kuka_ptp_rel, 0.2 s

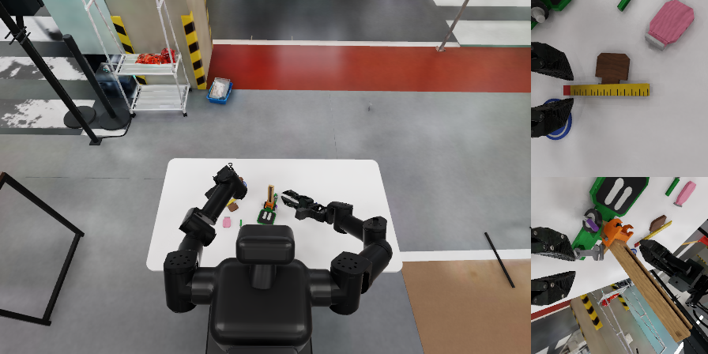R joints -55 -42 96 -64 -7 -27 -11, 557 -96 57, 60 72 -34, 63 -18 75, 17. L joints -51 7 -40 -55 155 -64 62, 575 133 20, 14 -21 -97, 76 65 -3, 28. Camera -189 -4 1384, 54 0 -84, 1 -100 1

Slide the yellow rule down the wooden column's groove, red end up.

R: GRIP(16.1)
L: PTP_REL {A1 -1.28, A2 0.35, A3 -2.09, A4 1.26, A5 4.38, A6 0.18, A7 -2.54}
